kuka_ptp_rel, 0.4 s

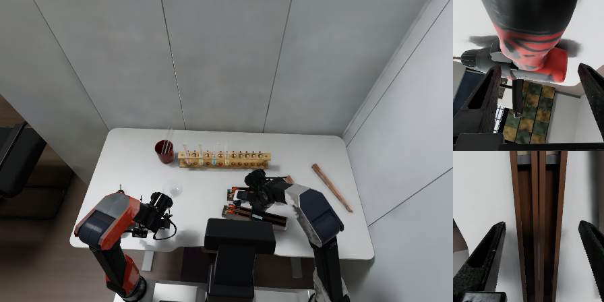R joints 34 117 -73 31 8 -43, 286 -81 68, 4 22 -98, 99 -17 0, 64. L joints -19 98 -25 10 37 68, 208 363 62, 21 55 -81, -97 -1 -26, 70. Camera -92 4 1042, 56 3 -83, 8 -100 1

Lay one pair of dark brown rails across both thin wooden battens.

R: PTP_REL {A1 -0.12, A2 1.63, A3 2.77, A4 -4.36, A5 0.03, A6 -0.12}
R: GRIP(65.1)
L: PTP_REL {A1 2.58, A2 -9.98, A3 -13.72, A4 28.23, A5 -14.30, A6 0.75}
L: GRIP(69.9)
